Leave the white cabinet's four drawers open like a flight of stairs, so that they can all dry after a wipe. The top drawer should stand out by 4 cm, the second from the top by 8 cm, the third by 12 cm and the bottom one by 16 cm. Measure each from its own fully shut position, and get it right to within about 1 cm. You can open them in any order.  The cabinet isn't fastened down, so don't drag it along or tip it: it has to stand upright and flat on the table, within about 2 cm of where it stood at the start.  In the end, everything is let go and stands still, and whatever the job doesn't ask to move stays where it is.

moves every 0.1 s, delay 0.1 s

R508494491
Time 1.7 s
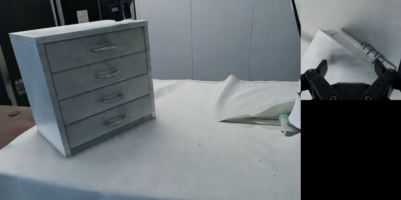C522 R478516451506600497523501597088e591431420

R516488482
R523489473505496502500
R523494473510491505500
R514502482507494504500
R514506483507494504500
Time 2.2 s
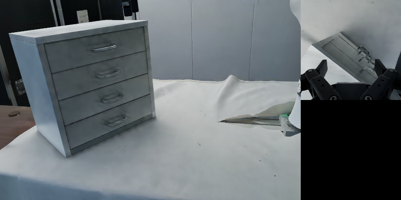C522 R486513441503600505515495599088e602429421

R515506485510490505500
R519511471514487507492
R520514469514488508492
R510511488508494504493
R507515490507494504483
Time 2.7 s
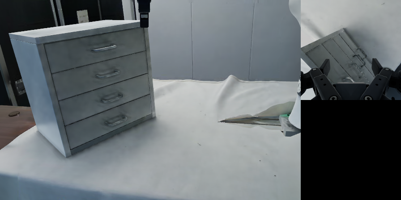C522 R494518429491597524498476597080e617428422

R507516485509491505483
R508516482508493505483
R508519485508493505473
R501520491509491505483
R503522488508493504483
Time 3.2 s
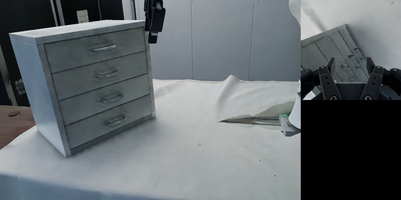C522 R497526423480591535487462591058e622428421

R502525487508493504480
R494523493509491505486
R496526493508493505488
R497529492507494505500
R490525495509492505500
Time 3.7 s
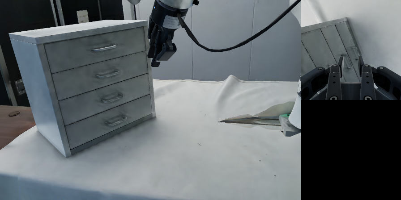C522 R497540416466583545477446581032e616428417

R491528496508492505500
R491532497508493505500
R486528499508492505500
R485530500508492505500
R483531501508492505500
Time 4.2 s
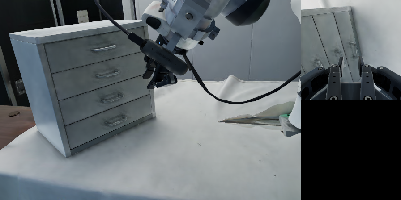C522 R492555415455573551470434569032e603428413

R482528503508492505500
R481530504508492505500
R487518502505495503500
R486516504505495504500
R482517506506493504500
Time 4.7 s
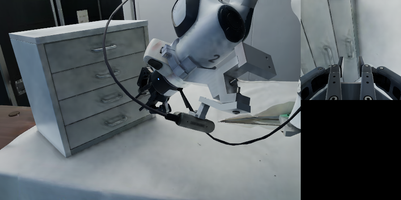C522 R485569417443563553467423555032e583433409

R479530509508492505500
R486521506505496503500
R484512505504496503500
R482510507504495503500
R482519512504496503500
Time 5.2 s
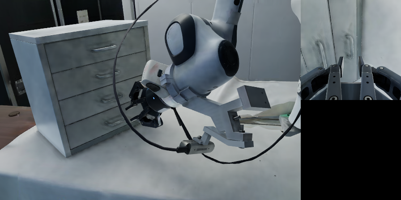C522 R477578420434554553466416543032e570440407

R485519509503497502500
R490506503502498501500
R492502504
R492504506
R491506506
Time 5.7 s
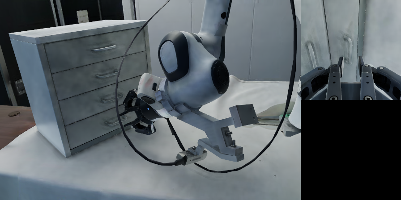C522 R471584424431550553467414538032e562445406

R492506505
R494504503
R494504503
R494504504
R494504504
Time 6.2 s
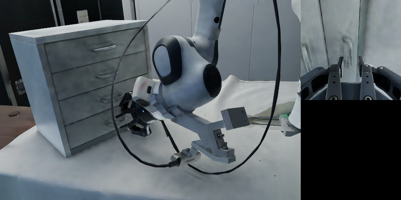C522 R468587427432550553466414538032e559447407

R496502502
hold
hold
hold
R495502504
R491504508
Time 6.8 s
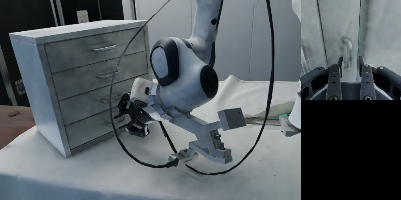C522 R467587427431550553466414538032e558448407

R493505507499500500468
R498503502499500500468
R501500498500500500470
R501499499500500500481
R507499493500500500491
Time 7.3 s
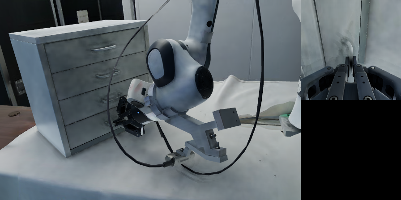C522 R465589429431551552466414539008e557450407

R513498486500500500493
R521498477501500501493
R525498473501501501493
R520498478
R519498479
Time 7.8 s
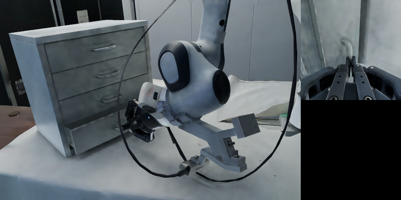C522 R473589420431550552467414538007e559448404

R520498478
R522498475
R522498475
R518498480
R515498484
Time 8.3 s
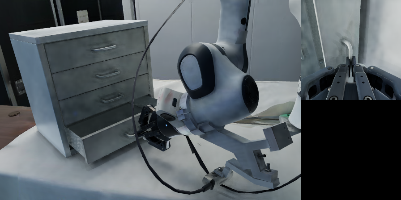C522 R483589408431550553467414539007e563446399

R513498486
R508498491
R506498493
R506498494
R507498492
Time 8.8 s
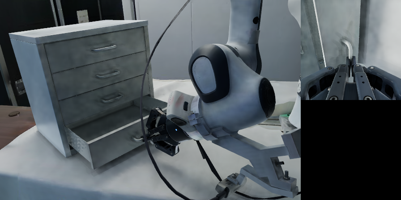C522 R488589403431550553467414539007e565445396

R507498492
R505498494
R505498495
R505498494
R504498495
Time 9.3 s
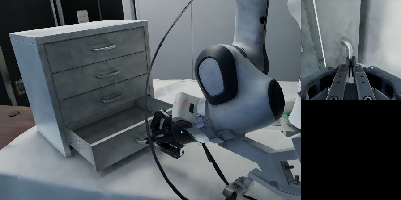C522 R490589400431550553467414539007e565445395

R502498498500500500525
R501498500500500500525
R500498500500500500524
R501500500500500500515
R501500500500500500505
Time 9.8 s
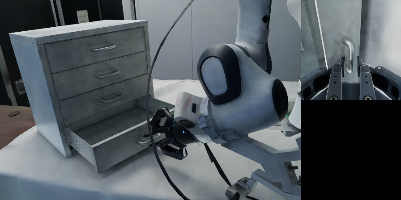C522 R491588399431550553467414539032e567444395

hold
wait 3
R506493496
R512486491
R512471493
R507462499
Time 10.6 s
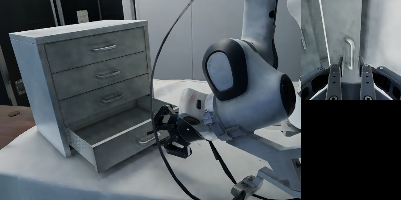C522 R494584397431550552467414539032e570442396

R491461517
R480465528
R474479533
R476488527
R478493522
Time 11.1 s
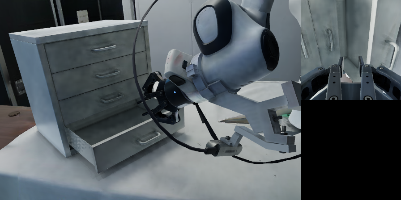C522 R487567407432550553467414539032e583434404

R487496513
R485499515
R480500519
R473500527
R482501517
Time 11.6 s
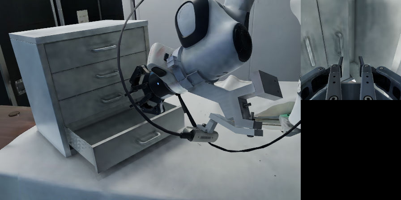C522 R477565418431549553468414539032e581434407

R487503510
R487505508
R483506515
R485506513
R491502506
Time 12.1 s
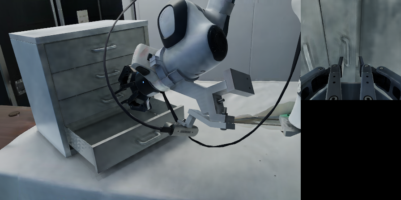C522 R470567425432550553467414539032e575436409

R494503504
R494505505
R493506506
R493504504
R494503503
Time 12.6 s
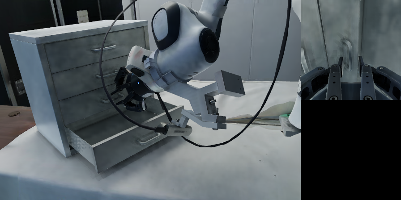C522 R467568428431550553467414539032e572438410

R494504504
R495505504
R496503502
hold
hold
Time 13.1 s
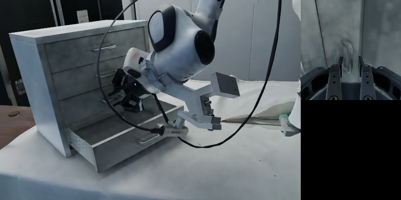C522 R465569429431550553467414539032e571439410

hold
hold
R500500500500500500468
R500501500500500500468
R500501499500500500471
R500500500500500500481
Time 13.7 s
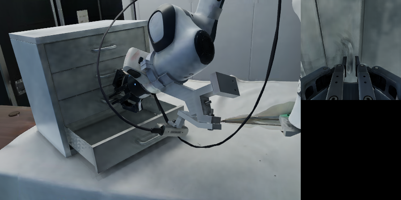C522 R465569429431550553467414539014e571439410

R506500493500500500491
R512500486500500500493
R521500475500500500493
R526500470500500500493
R521500475
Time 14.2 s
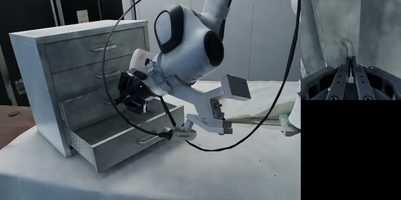C522 R471569422431550553467414539007e574438408

R518500478
R516500480
R517500479
R515500482
R508500489
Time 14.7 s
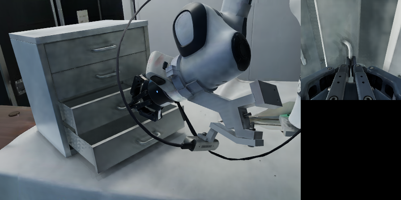C522 R480569412431550553467414539007e578436405

R506499492
R507500491
R508500489
R507500490
R506499492
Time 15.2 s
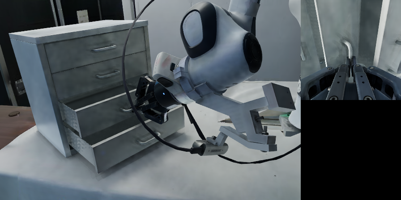C522 R482569409431550553467414539007e579435404

R506500492
R506500492
R504500494
R502500496500500500525
R501499497500500500525
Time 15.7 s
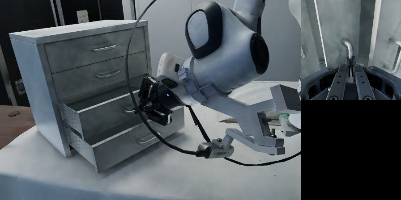C522 R484569407431550553467414539007e580435404

R501499497500500500524
R502500500500500500515
R502500501500500500506
hold
hold
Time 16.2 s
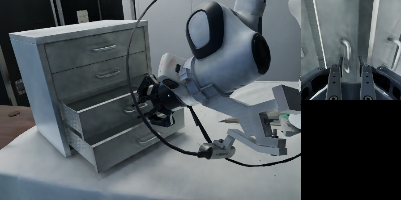C522 R484569407431550553467414539032e581435403

hold
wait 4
R505494496
R510488492
R513477491
R512470494
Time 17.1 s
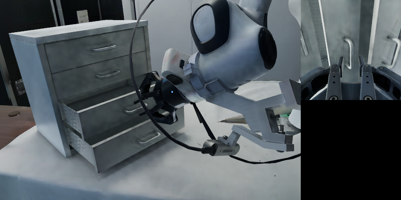C522 R487566405431550552467414539032e585433405

R500463507
R491461516
R482472524
R480484524
R480492520
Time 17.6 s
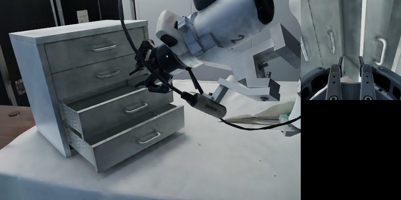C522 R484548411431550553468414539032e599429410

R478496520
R476498522
R477501523
R480504518
R484505511
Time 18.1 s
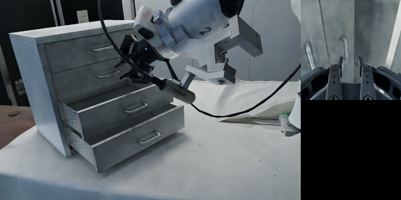C522 R472546424431550553467414539032e594430412

R486506509
R488505508
R492502506
R494503504
R494504503
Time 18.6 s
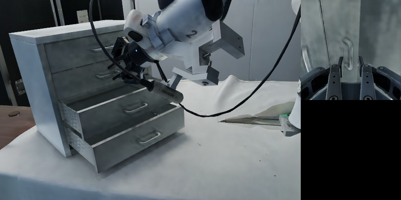C522 R468548427431550553467414539032e589431413

R493506504
R493505504
R493504504
R494504503
R496503502
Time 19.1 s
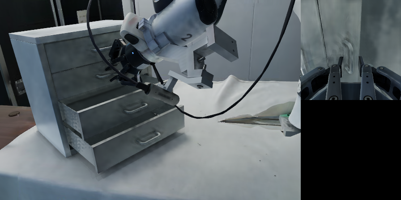C522 R465549429431550553467414539032e586432413

R498502500
hold
hold
R499500500500500500468
R499500500500500500468
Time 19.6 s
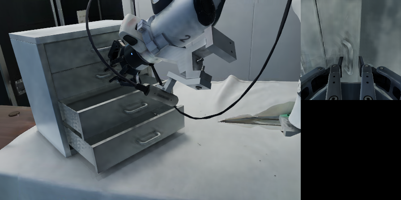C522 R465550430431550553467414539031e585432412

R499501500500500499470
R499501499500500499481
R506500493500500500491
R512499486501500500493
R520500478500500500493
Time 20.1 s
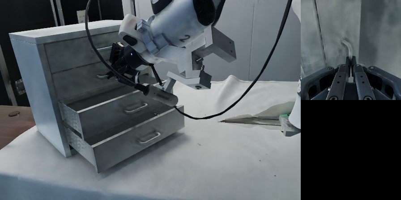C522 R466550428431550553467414539007e586432412

R521500476500500500493
R517500481
R512500485
R507500491
R507500492
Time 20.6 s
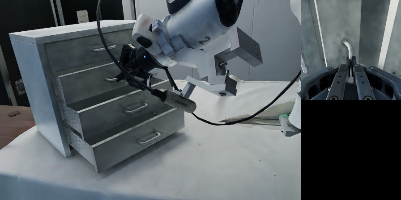C522 R473550420431550553467414538007e591431411

R507500492
R508500490
R508500491
R507500492
R506500492
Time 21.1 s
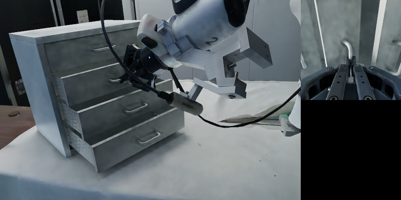C522 R476550417431550553467414539007e592430410

R507500492
R505500494
R503500496500500500525
R501500498500500500525
R501500498500500500524
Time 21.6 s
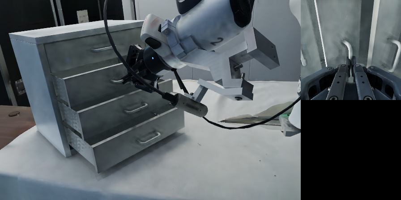C522 R477550414431550553467414538017e594430410

R501499500500500500515
R501499500500500500505
hold
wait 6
R506494496
R511488492
